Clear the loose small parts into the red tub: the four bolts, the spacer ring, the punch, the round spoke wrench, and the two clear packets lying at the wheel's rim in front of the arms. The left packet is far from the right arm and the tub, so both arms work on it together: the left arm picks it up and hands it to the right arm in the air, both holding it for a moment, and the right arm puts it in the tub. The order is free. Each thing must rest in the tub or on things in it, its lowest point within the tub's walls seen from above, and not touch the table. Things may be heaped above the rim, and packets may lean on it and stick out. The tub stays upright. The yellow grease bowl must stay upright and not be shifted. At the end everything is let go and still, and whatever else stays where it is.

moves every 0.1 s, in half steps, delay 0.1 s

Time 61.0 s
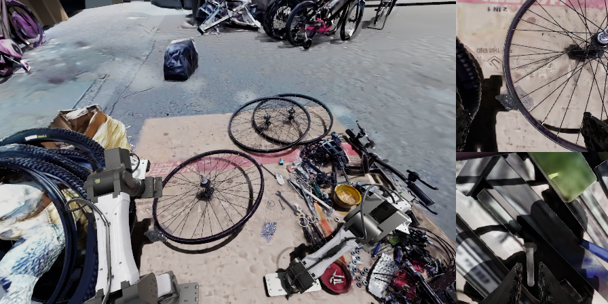C546 R661722337519598497471502404016 L426646346490587549599503513094

R496520499
R492520499499498506500
R492520499501498506500
R492520499501498506500
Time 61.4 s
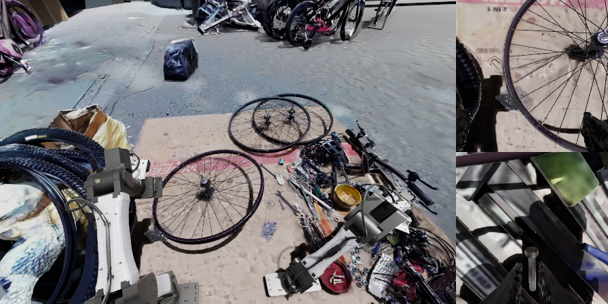C546 R662722337519598496471502404016 L426646346490587549599503513094

R492520499501498508500
R492520499501498506500
R492518499501498506500
R490516500501498506500
R490516500501500506500
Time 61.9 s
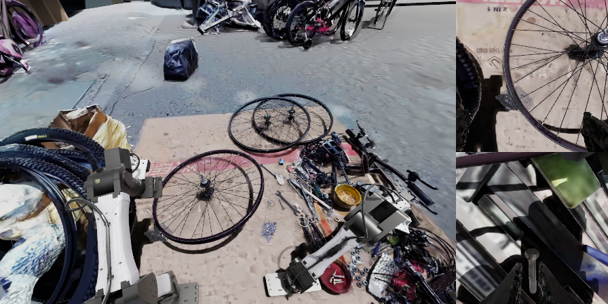C546 R662722337519598495471501404016 L426646346490587549599503513094

R502510502501494496500
R512504502500488486500
R512500502499484480500
R509494503498480476500
R499490504500478478500
R490488504501480480500
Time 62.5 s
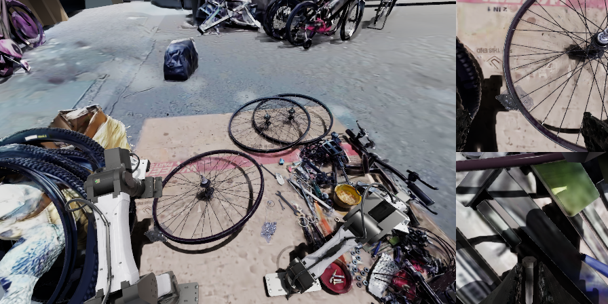C546 R663723336527596494476500403016 L426646346490587549599503513094

R487496504498484488500
R485504505495490497500
R484504503496492503500
R484504503498494502500
